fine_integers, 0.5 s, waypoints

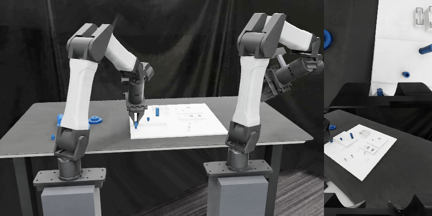R 239 -431 157, 67 46 -58, 57 -82 1, 48. L 358 52 35, 50 6 -86, 10 -99 -1, 9. Camera -843 66 496, 94 -9 -32, -10 -100 0
23910,-43145,15672,-24546,-7763,-12681,4755,35767,5249,3536,-29960,-1541,-8113,925

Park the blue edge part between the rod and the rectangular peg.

23907,-43134,15693,-24540,-7751,-12679,4825,38077,16356,8498,-29351,-790,-10776,0
